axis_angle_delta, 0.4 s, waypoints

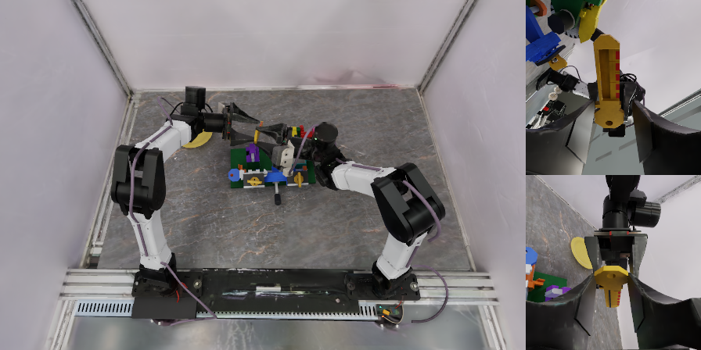R 362 42 229, 16 99 4, 55 -13 83, 40. L 398 58 216, 8 -97 -22, 54 -15 83, 47. Camera -160 0 962, 48 4 -88, 2 -100 -3

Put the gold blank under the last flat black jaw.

right position: 0.0 0.0 0.6; rotation: 0.48 -0.88 -0.02 1.6; gripper: 0.0
left rotation: 0.94 0.27 -0.23 0.2; gripper: 4.8
